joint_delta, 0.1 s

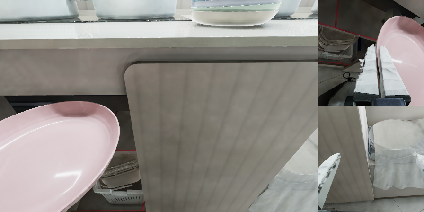R joints 0 -1 -1 2 -3 7, 124 -343 171, 100 -4 -9, -5 -99 -12, 99. L joints 7 46 -52 27 -24 -26, 206 283 321, 88 -28 -39, -3 -85 53, 4. Camera 81 40 461, 82 1 -57, 0 -100 -1

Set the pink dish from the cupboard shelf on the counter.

L496561292642500501496
